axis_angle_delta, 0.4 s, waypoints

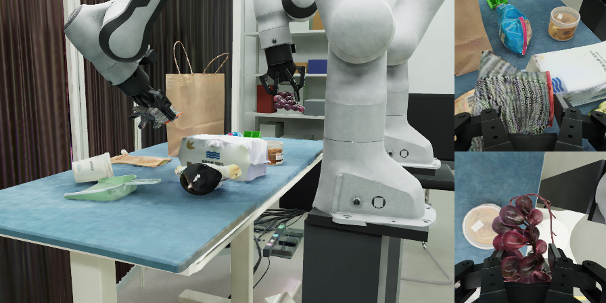R 259 -121 190, -21 -5 -98, -95 -22 22, 42. L 516 133 160, -25 -66 -71, -94 35 1, 49. Camera -151 1079 279, 44 -88 -19, -89 -45 0

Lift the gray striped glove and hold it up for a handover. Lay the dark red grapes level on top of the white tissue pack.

right position: 2.3 10.3 1.9; rotation: -0.01 0.02 1.00 24.9; gripper: 0.2
left position: -3.7 5.3 5.2; rotation: -0.73 0.19 0.66 15.9; gripper: 0.9
